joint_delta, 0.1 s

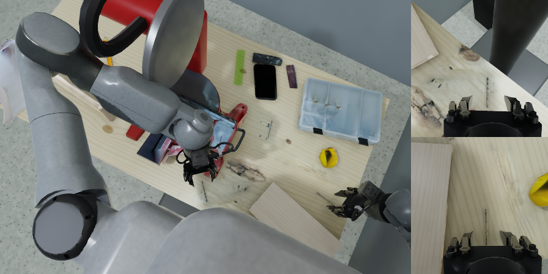R joints 61 17 -129 108 37 -24 -38, 352 -333 35, 4 21 -98, 98 -21 -1, 52. L joints 146 46 -82 -124 -17 17 48, 208 83 84, -28 -24 -93, -66 75 0, 61. Camera 100 19 1022, 25 13 -96, 44 -90 0

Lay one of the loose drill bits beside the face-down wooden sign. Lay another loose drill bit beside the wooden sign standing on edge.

R490508503500503504507472 L520512507511511502483463
